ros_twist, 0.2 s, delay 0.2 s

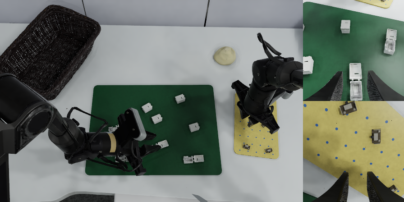R 305 -257 39, -1 -2 -100, -86 -51 2, 22. L 232 2 45, 28 -77 -58, -94 -34 -1, 29. Camera -120 -2 866, 50 1 -86, 1 -100 -1

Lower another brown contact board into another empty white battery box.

right_twist: {linear: {x: 0.004, y: -0.068, z: -0.007}, angular: {x: -0.02, y: 0.03, z: 0.09}}
right_gripper: {position: 0.023}
left_twist: {linear: {x: -0.019, y: 0.030, z: -0.009}, angular: {x: 0.00, y: 0.03, z: 0.02}}
left_gripper: {position: 0.030}
